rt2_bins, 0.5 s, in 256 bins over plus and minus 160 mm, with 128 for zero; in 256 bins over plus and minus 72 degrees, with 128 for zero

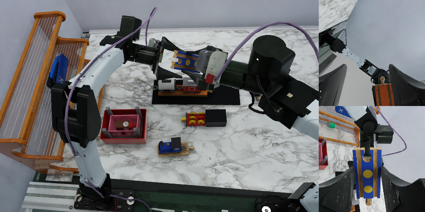R 277 25 371, 33 94 -4, 73 -23 64, 44. L 374 48 240, 3 -93 -36, 60 -27 75, 70. Camera -128 5 865, 49 14 -86, 8 -99 -12

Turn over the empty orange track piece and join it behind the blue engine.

0 84 128 26 71 167 125 255 128 128 128 128 128 128 44
